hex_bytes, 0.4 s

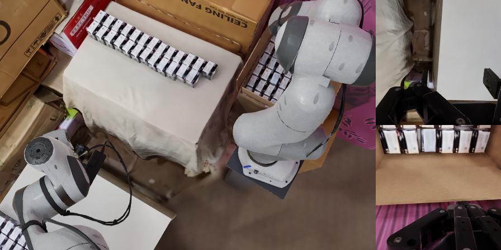R 443 1262 658, 13 95 30, -88 -3 48, 0. L -347 1186 110, -1 100 -3, -44 -4 -90, 73. Camera 1362, 0 98 21, 100 0 0

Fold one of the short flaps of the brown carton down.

AA67E089C72899E837FF08008008008008008002EC
